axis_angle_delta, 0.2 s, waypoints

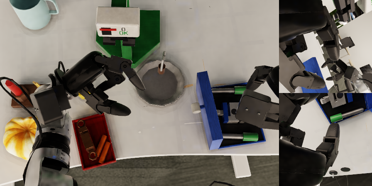R 251 -222 93, 1 28 -96, 100 -4 -1, 50, tips 1 51 133, -2 113 128, -44 44 62. L 263 31 212, -58 -78 -24, -57 60 -57, 39, tips 15 -57 131, 14 -102 134, -33 -36 59. Camera 65 55 777, 34 -6 -94, -18 -98 0

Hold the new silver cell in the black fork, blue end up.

right position: -0.1 -0.3 -1.1; rotation: 1.00 0.05 0.03 1.2; gripper: 5.7; middle: 0.0 0.0 0.0
left position: 0.0 0.0 0.0; gripper: 4.4; thumb: 0.0 0.0 0.0
